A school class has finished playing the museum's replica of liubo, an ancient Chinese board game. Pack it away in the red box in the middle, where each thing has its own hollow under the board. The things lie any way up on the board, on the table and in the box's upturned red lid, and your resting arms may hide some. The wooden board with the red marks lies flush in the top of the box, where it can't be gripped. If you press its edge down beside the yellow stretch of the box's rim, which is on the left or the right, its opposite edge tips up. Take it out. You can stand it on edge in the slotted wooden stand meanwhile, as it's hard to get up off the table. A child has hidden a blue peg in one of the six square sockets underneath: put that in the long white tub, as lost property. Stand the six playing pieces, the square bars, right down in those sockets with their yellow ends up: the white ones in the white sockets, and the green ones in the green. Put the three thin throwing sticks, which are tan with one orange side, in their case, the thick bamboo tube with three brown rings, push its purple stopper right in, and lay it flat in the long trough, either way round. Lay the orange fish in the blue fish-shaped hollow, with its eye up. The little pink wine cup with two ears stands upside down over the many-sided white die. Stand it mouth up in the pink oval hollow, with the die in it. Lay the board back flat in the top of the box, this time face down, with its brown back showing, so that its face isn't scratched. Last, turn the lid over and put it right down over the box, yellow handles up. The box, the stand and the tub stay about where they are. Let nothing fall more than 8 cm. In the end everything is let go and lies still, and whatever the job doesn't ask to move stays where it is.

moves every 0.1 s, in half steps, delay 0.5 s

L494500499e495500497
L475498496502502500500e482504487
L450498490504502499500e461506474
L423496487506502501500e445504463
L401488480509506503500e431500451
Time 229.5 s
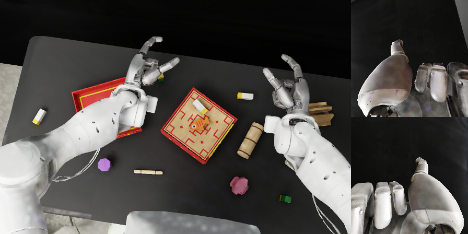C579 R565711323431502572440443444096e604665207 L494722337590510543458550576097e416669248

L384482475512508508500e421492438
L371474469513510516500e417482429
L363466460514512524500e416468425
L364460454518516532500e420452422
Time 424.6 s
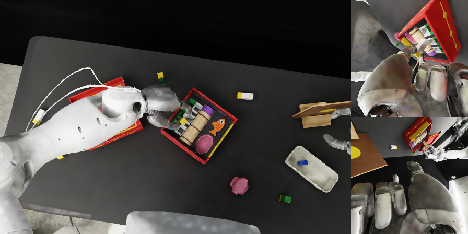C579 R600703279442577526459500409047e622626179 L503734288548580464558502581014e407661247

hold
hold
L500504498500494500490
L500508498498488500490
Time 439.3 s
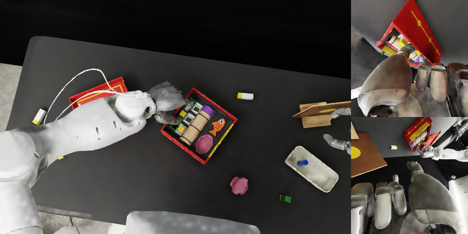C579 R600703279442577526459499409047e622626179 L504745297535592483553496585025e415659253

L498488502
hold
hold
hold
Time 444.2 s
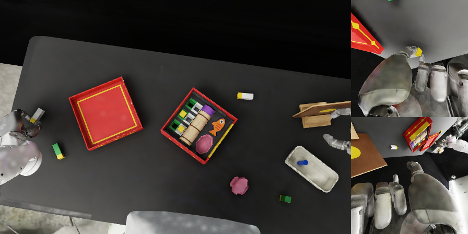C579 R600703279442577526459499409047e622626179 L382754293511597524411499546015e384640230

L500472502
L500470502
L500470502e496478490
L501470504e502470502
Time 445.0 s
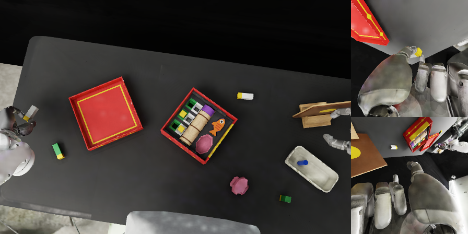C579 R600703279442577526459499409047e622626179 L381743292511597523411500545015e379634221

L501468504
L500468502
L503468504e519458519
L501476504e525460526
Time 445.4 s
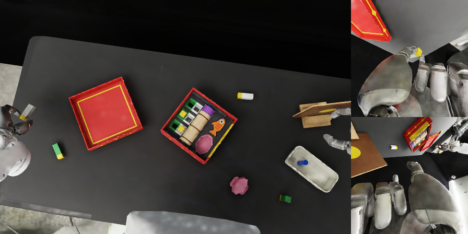C579 R600703279442577526459499409047e622626179 L381738293511597523411500545015e379629221

L500488502
hold
hold
hold
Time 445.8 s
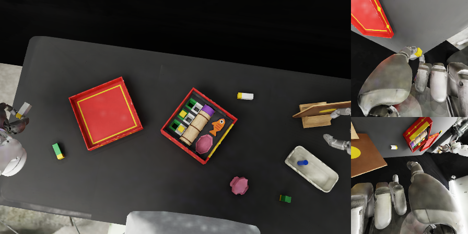C579 R600703279442577526459499409047e622626179 L381732293512596524411500545015e382621224

hold
L500500502e500500500
L505500507500500498490e500500502
L515498514501498496490e503500508
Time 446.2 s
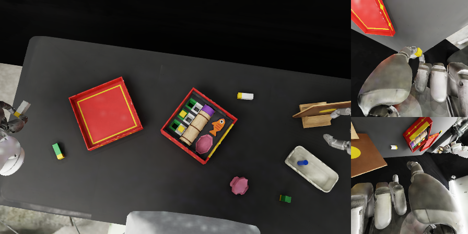C579 R600703279442577526459499409047e622626179 L382729293511596524411499545015e385616227

L523496518503498493490e506500511
L531496525505498491490e509502515
L538496530504498489490e511504518
L546498535504498489490e512506522
L557498539506496487490e515508526
L568500539505496483490e517510528
L577502538505496481490e519514529
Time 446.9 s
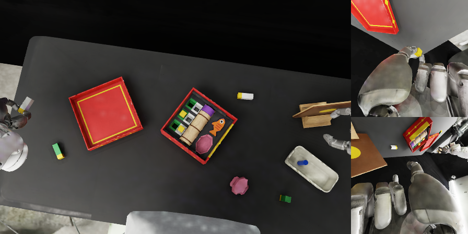C579 R600703279442577526459499409047e622626179 L385729297515596526410502544015e386617229

L588504538505496479490e520516531
L597506536502494475490e522520533
L607508533501494471490e524524534
L618510527501494469490e526530534
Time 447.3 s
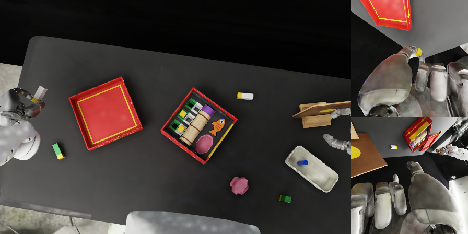C579 R600703279442577526459499409047e622626179 L396728305524592530410509542015e388618234

L627512521499492468490e528534534
L632512514496490464490e528540532
L637514505491488461490e529544529
L639514497489486459490e531548527
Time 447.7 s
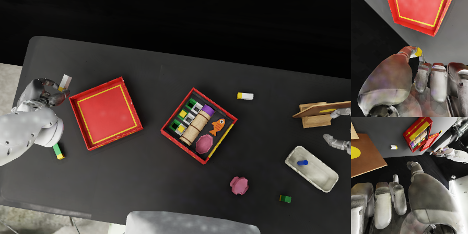C579 R600703279442577526459499409047e622626179 L419728314541585534411527538015e394623241

L642512488487484460490e531554525
L643510482483484458490e530558519
L640506476480482455490e531562515
L633502469476478453490e530564511
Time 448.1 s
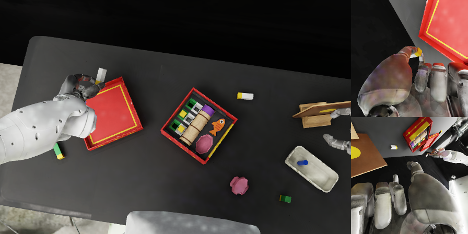C579 R600703279442577526459499409047e622626179 L444730318557574536418548531015e399630247

L628500466472476454490e529566505
L620496463468476455490e530570499
L609492463466476455490e527570493
L598490465464472455490e526570487
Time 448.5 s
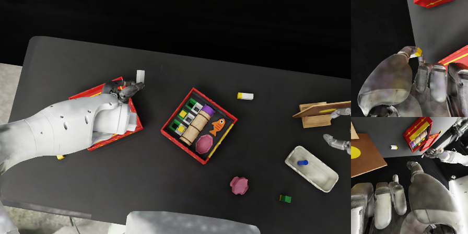C579 R600703279442577526459499409047e622626179 L474731316573557538435574515015e405641252

L586488467460472456490e525570482
L574486469458472458490e522568476
L562486473456470459490e522566472
L551486477456472459490e521564468
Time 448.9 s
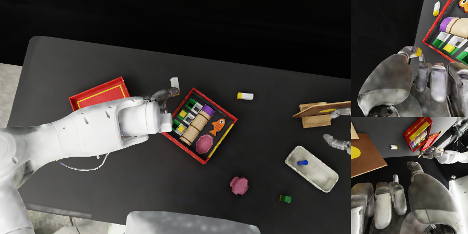C579 R600703279442577526459499409047e622626179 L501730309583538542464593487015e411655252

L536486484457472461490e518560462
L524490488455472465490e518556460
L515492493456472467490e515552459
L506496497458474467490e513548457
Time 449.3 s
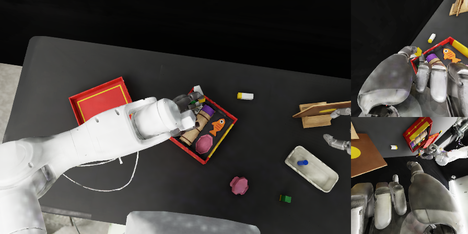C579 R600703279442577526459499409047e622626179 L519726303582524551501590456015e416669248

L496500499460474468490e510544454
L488502500462476470490e508540454
L482504503465478473490e509536456
L478508504467478475490e507530458
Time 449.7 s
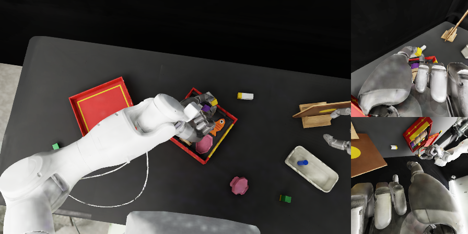C579 R600703279442577526459499409047e622626179 L526722300576520561536566434015e420682241

L476510502472480476490e505526461
L474510504474482480490e504522463
L474510502477484484490e505518469
L476510502484486487490e504514473
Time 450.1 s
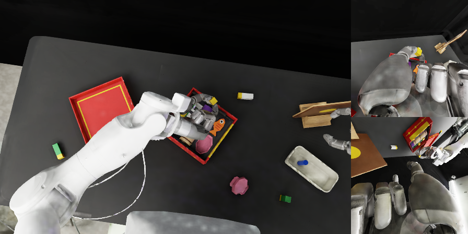C579 R600703279442577526459499409047e622626179 L524722301568522570563530429015e423691231

L482510501486490488490e503510479
L486506502490492491490e504508485
L492504501495496497490e501504492
Le500502498
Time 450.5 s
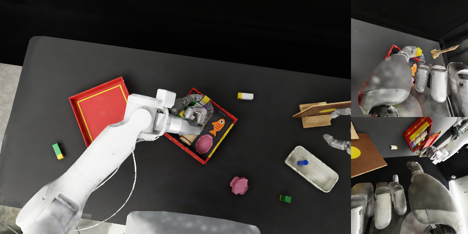C579 R600703279442577526459499409047e622626179 L519723302562526574575508434015e424696224

hold
hold
hold
hold
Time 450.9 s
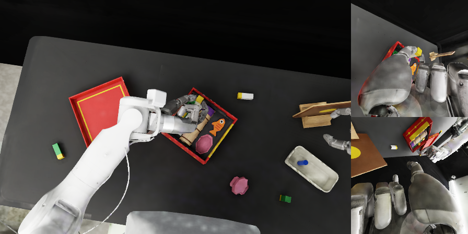C579 R600703279442577526459499409047e622626179 L515725302559528576579497439015e424698220

L500512500
L500524498500502500490
L499526496e481486517
L500524498502502498490e476480524
L494520503
L498518500500502500490
L500518500e487484520
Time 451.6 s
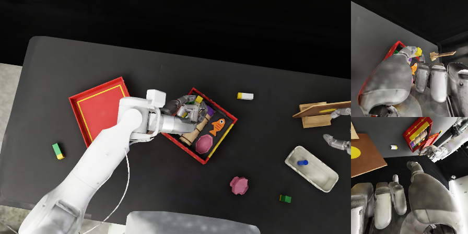C579 R600703279442577526459499409047e622626179 L515727302559528576579497439015e424698220

L502516498e482480525
L494512503502502502490
L498512500
L500512500
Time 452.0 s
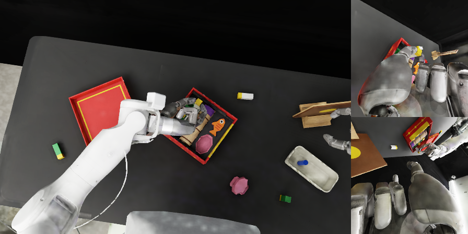C579 R600703279442577526459499409047e622626179 L515732302561527575578496438015e421695223

L500512500e489482520
L500510500e486478525
L497506505
L500506500
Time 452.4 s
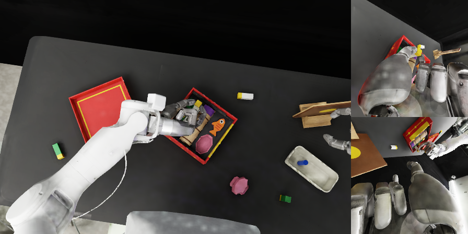C579 R600703279442577526459500409047e622626179 L515735301562527574577497437015e419693226

L500506500
L500506500e494488515
L500506500e493484517
L497504505
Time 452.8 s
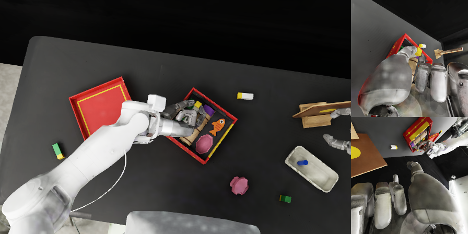C579 R600703279442577526459500409047e622626179 L515738301562527574577497437015e418690229

L500504502
L500506500
L500506500
L500506500e498488513
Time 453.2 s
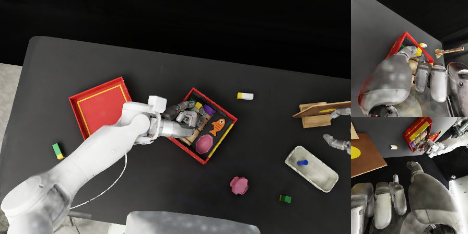C579 R600703279442577526459500409047e622626179 L515739301562527574577497436015e418689230

L500508500e496486515
L498506502
L498506500
hold
